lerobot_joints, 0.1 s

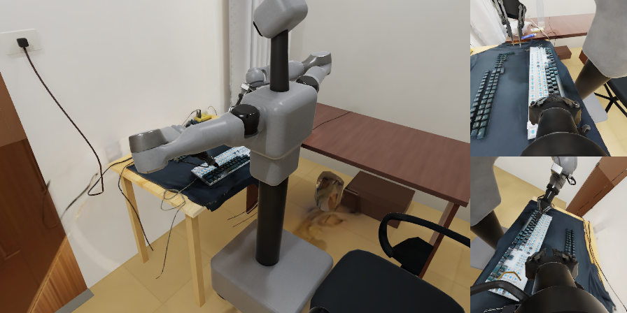R joints -133 -15 98 128 36 -15 -50, 332 -82 132, 8 61 -79, 91 27 31, 20. L joints 146 12 -91 -129 -39 14 46, 240 93 36, -12 -64 -76, -98 19 0, 0. Camera -585 946 831, 55 -65 -53, -76 -65 0
{"right_j1.pos": -133.4, "right_j2.pos": -14.6, "right_j3.pos": 98.2, "right_j4.pos": 127.5, "right_j5.pos": 35.6, "right_j6.pos": -14.9, "right_j7.pos": -49.7, "right_grip.pos": 23, "left_j1.pos": 146.1, "left_j2.pos": 12.0, "left_j3.pos": -91.1, "left_j4.pos": -128.9, "left_j5.pos": -39.0, "left_j6.pos": 14.2, "left_j7.pos": 45.6, "left_grip.pos": 0}

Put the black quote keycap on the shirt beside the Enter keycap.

{"right_j1.pos": -130.4, "right_j2.pos": -27.7, "right_j3.pos": 95.9, "right_j4.pos": 128.6, "right_j5.pos": 30.2, "right_j6.pos": -13.2, "right_j7.pos": -52.0, "right_grip.pos": 22, "left_j1.pos": 146.4, "left_j2.pos": 12.0, "left_j3.pos": -90.8, "left_j4.pos": -128.8, "left_j5.pos": -38.6, "left_j6.pos": 14.7, "left_j7.pos": 45.3, "left_grip.pos": 0}
